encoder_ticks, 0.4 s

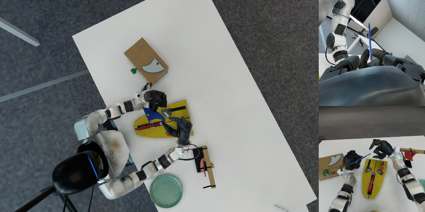R joints -43 -12 15 41 27 -28 41, 321 20 223, -61 79 9, 63 41 65, 39, tips -24 58 122, -25 111 123, -53 48 55. L joints -20 9 -10 34 -52 -55 -42, 282 83 213, -40 -77 50, 56 22 80, 3, tips 21 76 118, 25 97 115, 58 47 55. Camera 298 64 1049, 2 4 -100, 92 -40 0
1557,1914,2218,2514,2350,1733,2517,39,-24,58,122,-25,111,123,-53,48,55,1815,2147,1935,2434,1460,1424,1573,3,21,76,118,25,97,115,58,47,55

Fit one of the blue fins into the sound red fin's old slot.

1557,1914,2218,2513,2350,1734,2516,36,-25,57,123,-25,111,123,-53,48,55,1812,2143,1938,2433,1454,1421,1575,0,21,76,118,26,98,116,58,47,55
